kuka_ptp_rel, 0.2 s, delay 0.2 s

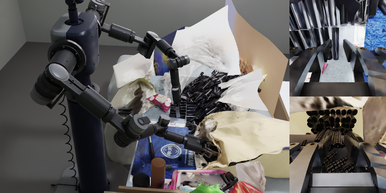R joints -39 83 1 -60 -25 54 104, 751 -188 55, 95 1 -31, 1 -100 0, 34. L joints 22 83 -7 -63 118 -79 129, 529 148 33, 14 -2 -99, -10 -99 0, 30. Camera 502 -1497 1273, -9 82 -56, 99 11 0

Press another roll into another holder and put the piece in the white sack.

R: GRIP(36.6)
L: PTP_REL {A1 0.14, A2 0.12, A3 0.08, A4 0.30, A5 0.08, A6 0.24, A7 0.09}
L: GRIP(32.7)
